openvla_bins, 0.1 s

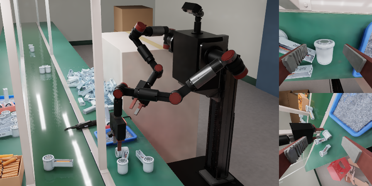R -31 95 1786, -49 82 -30, 33 49 80, 69. L -118 272 1667, -5 92 38, -35 -37 86, 70. Camera 903, 0 -94 -34

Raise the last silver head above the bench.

128 128 128 128 128 128 255 128 128 128 128 128 128 255
